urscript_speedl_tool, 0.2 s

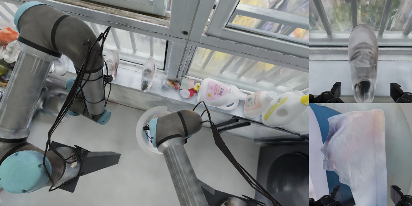R -22 1372 182, -19 98 6, -97 -18 -14, 88. L -307 958 453, 16 81 56, 96 0 -27, 87. Camera 1097, 0 96 27, 100 0 0

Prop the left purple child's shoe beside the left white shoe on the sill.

speedl(in_tool([0.000, -0.001, 0.033, 0.00, 0.00, 0.00]), a=5) # right
rq_move(0) # right
speedl(in_tool([0.000, 0.000, 0.000, 0.00, 0.00, 0.00]), a=5) # left
rq_move(1) # left
